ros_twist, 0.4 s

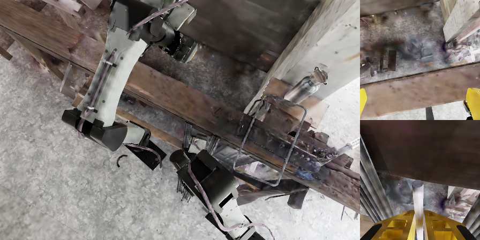R 170 71 -65, 79 34 -51, 41 -91 2, 6. L 277 281 309, 50 2 -87, 3 -100 -1, 94. Camera -24 6 874, 22 19 -96, 65 -76 0

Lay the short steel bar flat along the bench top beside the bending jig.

right_twist: {linear: {x: -0.025, y: -0.002, z: 0.061}, angular: {x: -0.08, y: 0.02, z: 0.01}}
right_gripper: {position: 0.000}
left_twist: {linear: {x: 0.000, y: 0.000, z: 0.000}, angular: {x: 0.00, y: 0.00, z: 0.00}}
left_gripper: {position: 0.094}
